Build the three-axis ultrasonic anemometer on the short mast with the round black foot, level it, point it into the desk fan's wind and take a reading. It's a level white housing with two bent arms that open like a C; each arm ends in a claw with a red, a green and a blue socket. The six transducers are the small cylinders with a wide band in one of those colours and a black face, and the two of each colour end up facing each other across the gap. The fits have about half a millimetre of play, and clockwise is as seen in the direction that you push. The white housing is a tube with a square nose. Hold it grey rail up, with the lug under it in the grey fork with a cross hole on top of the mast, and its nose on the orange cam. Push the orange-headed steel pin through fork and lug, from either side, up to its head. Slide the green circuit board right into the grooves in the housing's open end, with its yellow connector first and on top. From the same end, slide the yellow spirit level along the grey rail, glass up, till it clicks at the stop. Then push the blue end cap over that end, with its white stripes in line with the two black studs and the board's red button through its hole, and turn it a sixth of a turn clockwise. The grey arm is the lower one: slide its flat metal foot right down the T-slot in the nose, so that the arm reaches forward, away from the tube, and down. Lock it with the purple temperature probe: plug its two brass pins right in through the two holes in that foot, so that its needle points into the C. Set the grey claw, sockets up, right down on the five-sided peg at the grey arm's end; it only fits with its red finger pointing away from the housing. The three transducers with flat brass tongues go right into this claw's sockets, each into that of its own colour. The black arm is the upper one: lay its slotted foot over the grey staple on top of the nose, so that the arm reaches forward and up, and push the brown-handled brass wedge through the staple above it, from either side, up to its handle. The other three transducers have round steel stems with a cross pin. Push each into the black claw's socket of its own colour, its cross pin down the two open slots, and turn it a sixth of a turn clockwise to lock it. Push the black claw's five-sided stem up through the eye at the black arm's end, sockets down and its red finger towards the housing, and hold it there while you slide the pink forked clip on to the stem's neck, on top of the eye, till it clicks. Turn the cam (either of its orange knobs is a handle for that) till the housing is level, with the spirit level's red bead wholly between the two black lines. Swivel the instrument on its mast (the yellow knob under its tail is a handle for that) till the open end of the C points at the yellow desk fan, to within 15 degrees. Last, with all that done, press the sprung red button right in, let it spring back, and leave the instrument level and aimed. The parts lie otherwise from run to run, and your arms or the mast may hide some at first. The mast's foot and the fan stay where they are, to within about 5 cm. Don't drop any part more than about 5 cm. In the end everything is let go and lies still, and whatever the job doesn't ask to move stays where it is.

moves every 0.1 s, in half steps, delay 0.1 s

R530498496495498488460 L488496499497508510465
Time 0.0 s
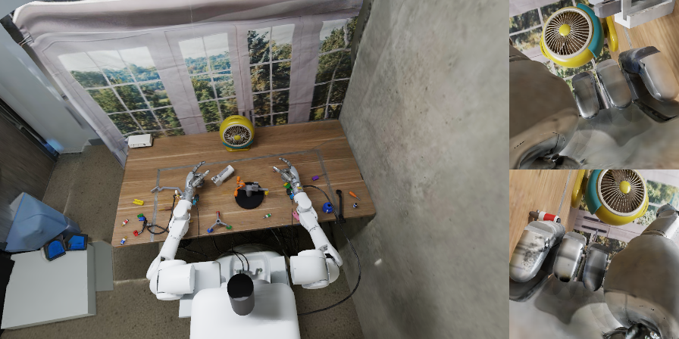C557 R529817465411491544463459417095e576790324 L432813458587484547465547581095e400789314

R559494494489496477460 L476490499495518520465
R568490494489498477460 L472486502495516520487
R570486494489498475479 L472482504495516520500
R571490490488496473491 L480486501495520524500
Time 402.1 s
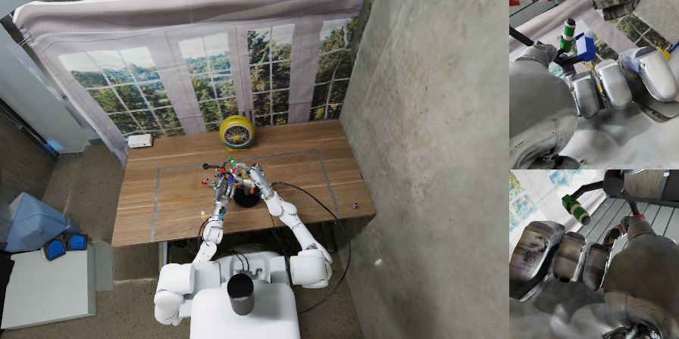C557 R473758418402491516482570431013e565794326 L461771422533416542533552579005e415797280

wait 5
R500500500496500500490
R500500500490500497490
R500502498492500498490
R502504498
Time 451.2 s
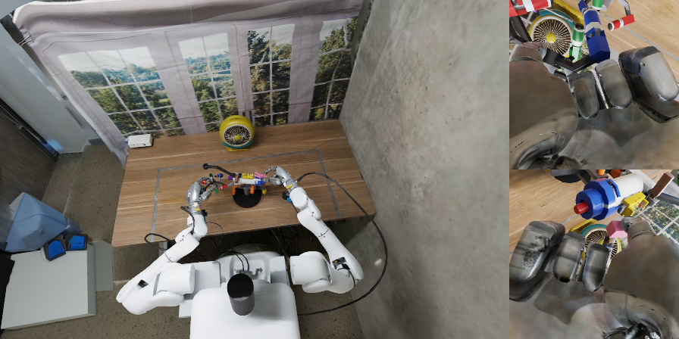C557 R508787429418555516467478408014e591783312 L443791423555552566422504562026e382780290

R469478522504484496490 L472514538502494504490e515514513
R456476523504478496490 L465520548502496504490e513512515
R452472531506474496490 L457526555500494502490
R467478522506484498490 L467514540
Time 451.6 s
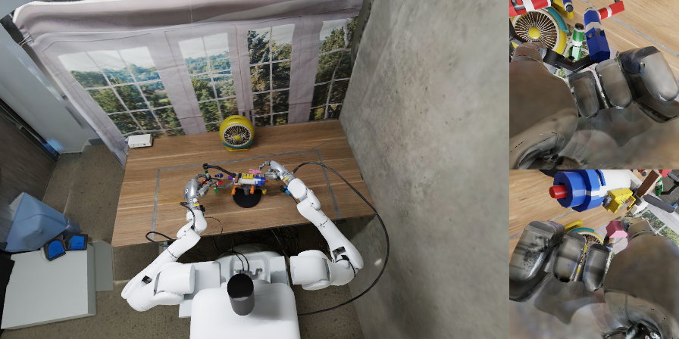C557 R501783433417556506480480404014e592779321 L436795431550554568419500559026e384782294

R467482522506484496490 L471510542
R457484521506478494490 L469512554
R450478529506476492490 L460516564
R467482522504484494490 L473508544
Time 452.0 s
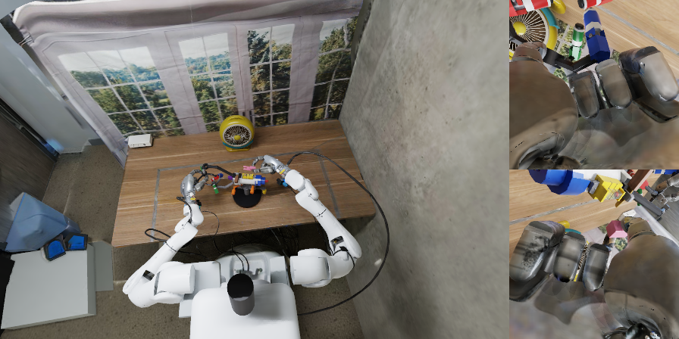C557 R494780437418558496492482402014e591776331 L430798441549554569418500558026e384782298

R456482525506480494490 L501500516
R440482530507472490490 L526496496
R446482527506478492490 L527496492
R444480529507478488490 L529494492
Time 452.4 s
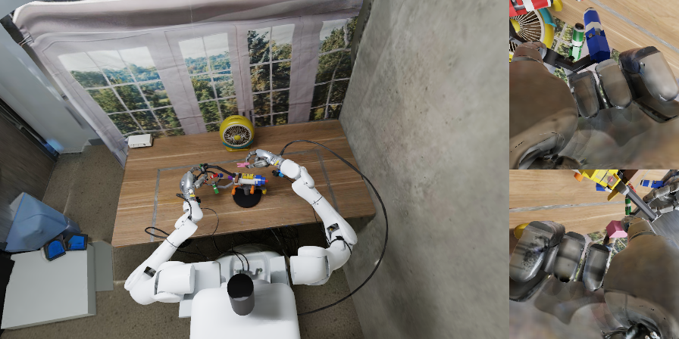C557 R486778442423562485506484401014e587771343 L430799444548554569418500557026e385782301

R436488528507472484490 L529492492
R445484523507476488490 L526494494
R442484525507478488490 L514496497
R434492528507474482490 L504496498
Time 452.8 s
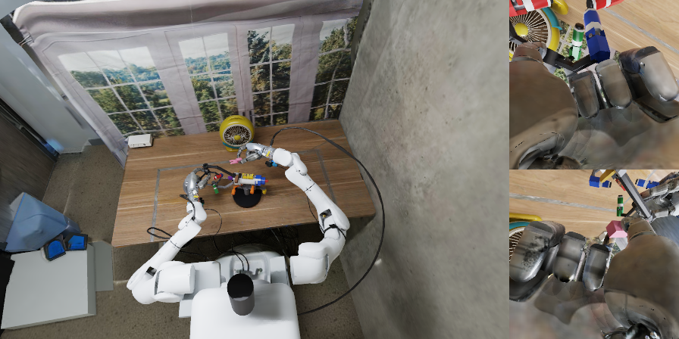C557 R477776447431568476520486403014e580764356 L434798442549554569418500558026e387783302

R441490520505478486490 L502496500
R439488522505480486490
R434496526507478480490
R439494518507480484490
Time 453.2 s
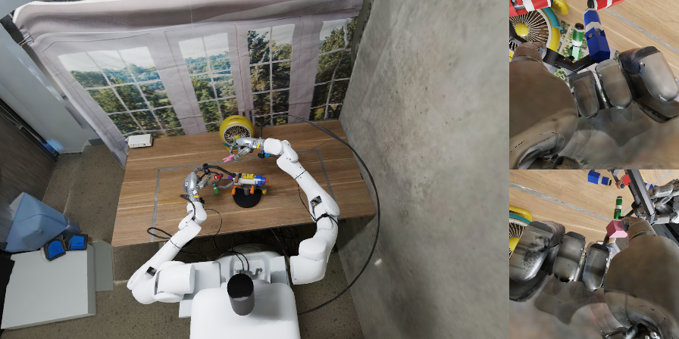C557 R467776452443575468532484407014e569756367 L434798442549554569418500558026e387783302

R443490515505482484490
R453498517505486484490
R451496513505486484490
R457498509505488486490
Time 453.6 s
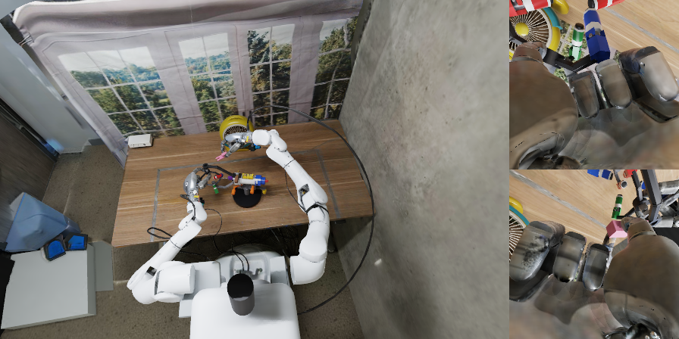C557 R457776456455581464540483410014e557747375 L434798442549554569418500558026e387783302

R470498506505490490490
R476500497502494496490
R483502491
R483504489
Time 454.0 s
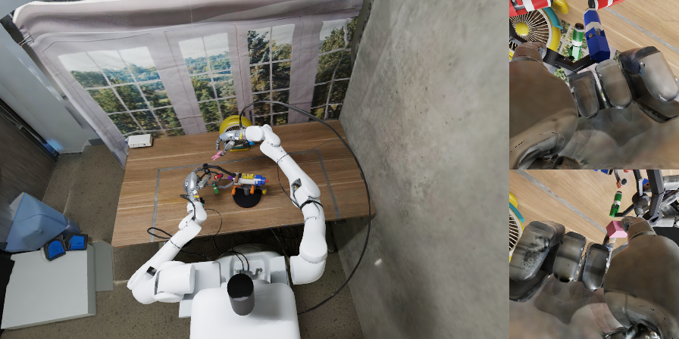C557 R452775457460584463544481412014e550742378 L434798442549553569418500558026e387783302

R481504487
R481506487
R481506487
R487506489
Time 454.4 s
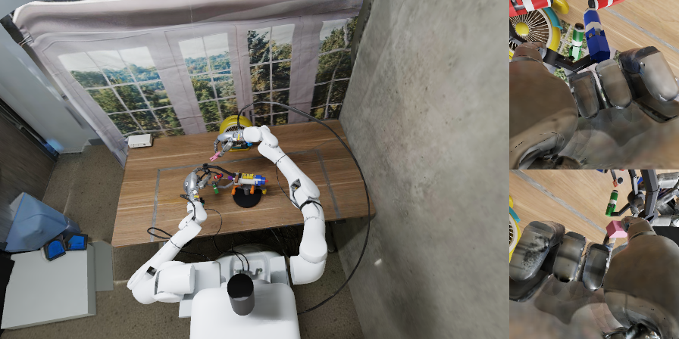C557 R450775455460584462544481412014e549742377 L434798442549553569418500558026e387783302

R490506493
R494506496
R496504498
R496504498
R496504498
R496502498
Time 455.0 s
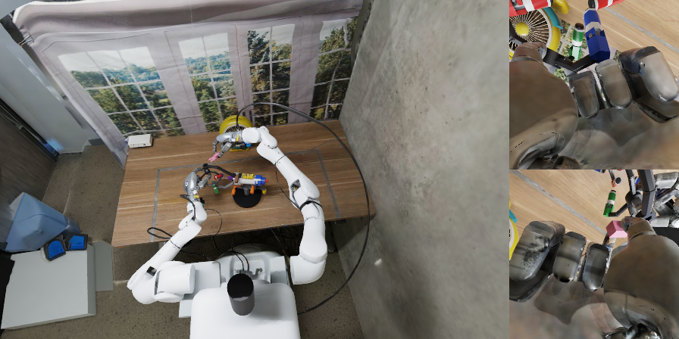C557 R449775454460584462544481412014e549743377 L434798442549553569418500558026e387783302

hold
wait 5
L500500500504502500490
L500500500506504500490
L498506498
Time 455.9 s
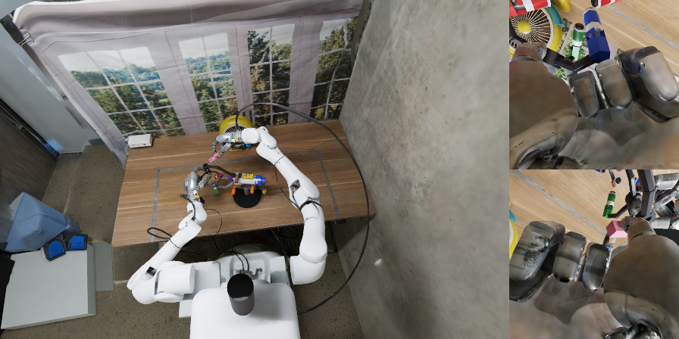C557 R449776454461584463544482412014e549743377 L435797443549552570419499558026e387783302

L498504498
L500498498
L500496500
L500496500
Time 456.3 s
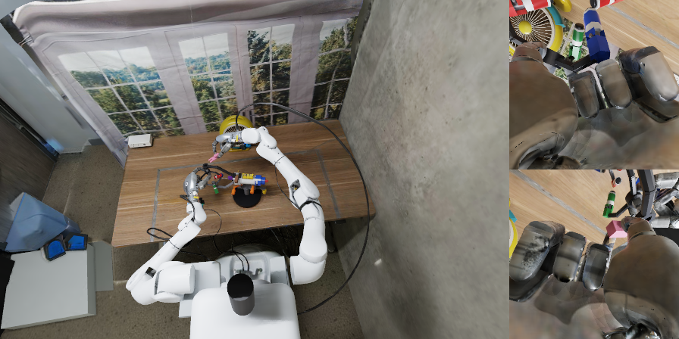C557 R449776454461584463544482412014e549743377 L434797442550552570419498559026e386783301

L500496500500502498490
L502494500500502494490
L500494500500500494490
L502494500500500494490
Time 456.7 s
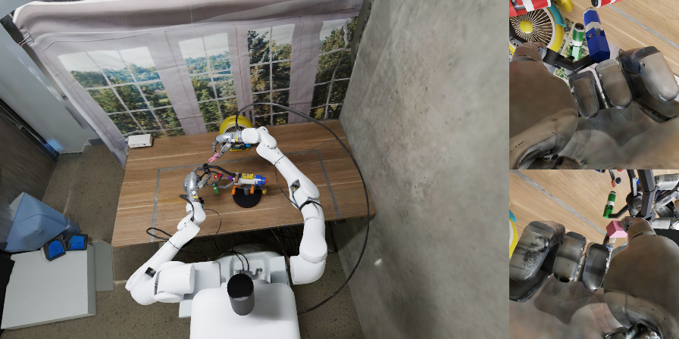C557 R449776454461584463544482412014e549743377 L434797442551551569419500559026e386783301

L502494500
L502494500500500494490
L504494498498500494490
L504494498498500494490
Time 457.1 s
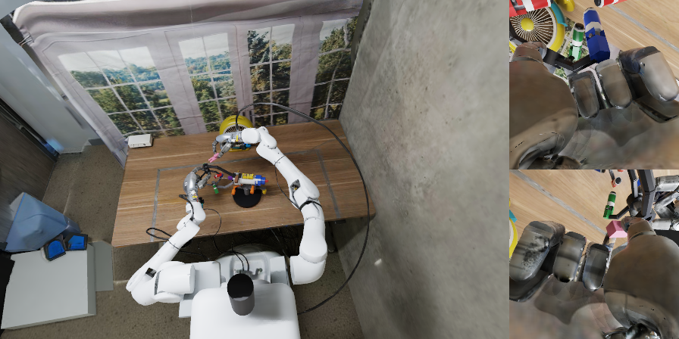C557 R449776454461584463544482412014e549743377 L435796442552550569419503559026e386783300

L502494500500500494490
L500496500500502494490
L502496500500502494490
L500496500498500494490
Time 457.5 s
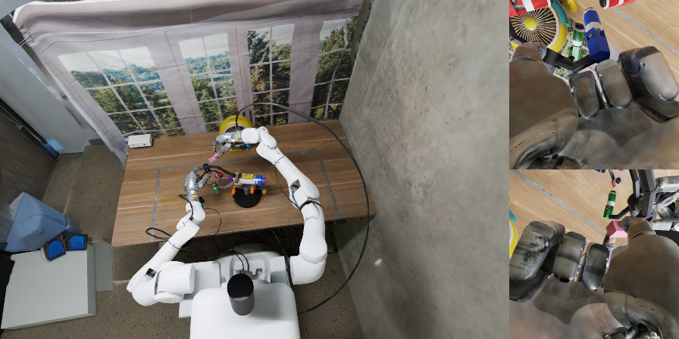C557 R449776454461584463544482412014e549743377 L435795442554548569420506559026e387784300

L500496500498500494490
L500490500
L500486500
L500486500
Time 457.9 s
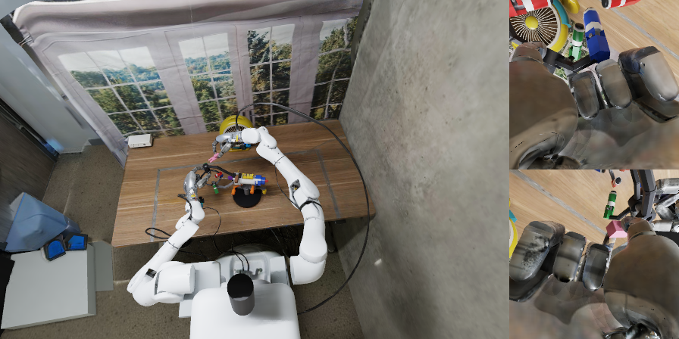C557 R449776454461584463544482412014e549743377 L435794442555547569420509559026e387784300

L500484500
L498482502
L498482502
L498488502
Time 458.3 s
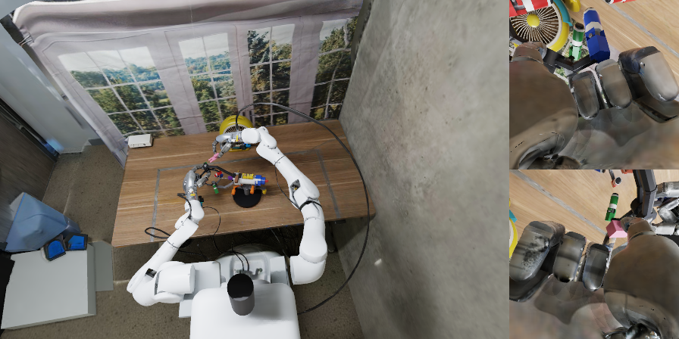C557 R449776454461584463544482412014e549743377 L435792442556547569420509559026e387784300

L500492502
L500494502
L500492500
L500492500
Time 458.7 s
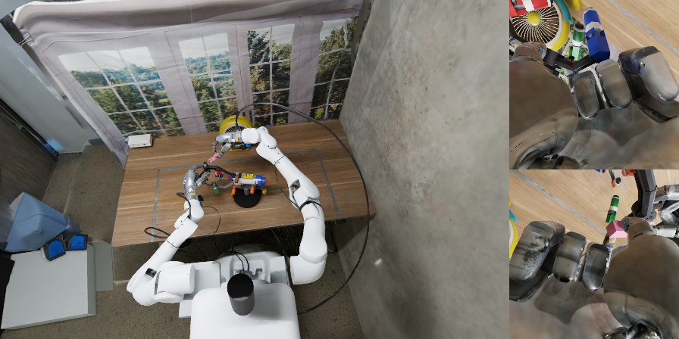C557 R449776454461584463544482412014e549743377 L435791442556547569420509559026e387784300

L500492500
L500494502
L500494502
L500494502
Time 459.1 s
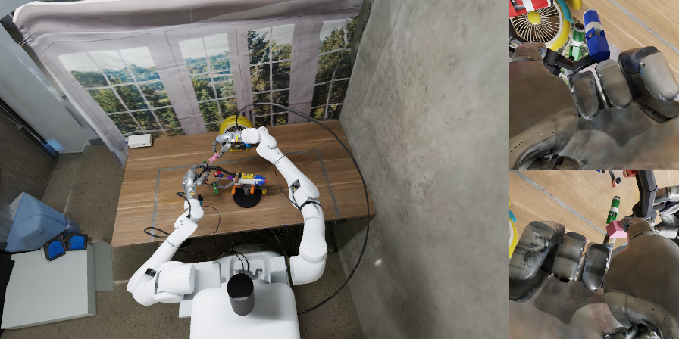C557 R449776454461584463544482412014e549743377 L435790442556547569420509559026e387783301

hold
hold
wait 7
R496502498502498502490
R490504493506496504490
